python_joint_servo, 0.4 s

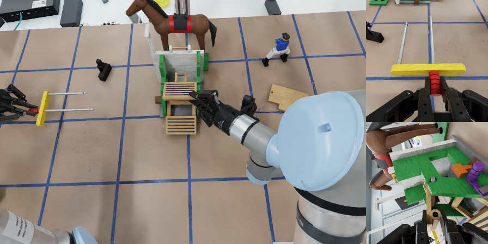R joints 95 -49 130 -243 -52 93, 546 -27 139, 69 68 -25, -35 1 -94, 23. L joints -47 -119 -92 -92 60 141, 547 524 98, 0 -68 -73, -100 0 1, 20. Camera 175 -20 791, 40 4 -91, -2 -100 -5
right.servo_j([1.655, -0.852, 2.261, -4.234, -0.900, 1.626])
right.gripper.move(0.023)
left.servo_j([-0.822, -2.080, -1.602, -1.599, 1.048, 2.468])
left.gripper.move(0.020)

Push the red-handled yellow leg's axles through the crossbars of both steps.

right.gripper.move(0.000)
left.servo_j([-0.920, -2.048, -1.797, -1.333, 0.951, 2.416])
left.gripper.move(0.000)
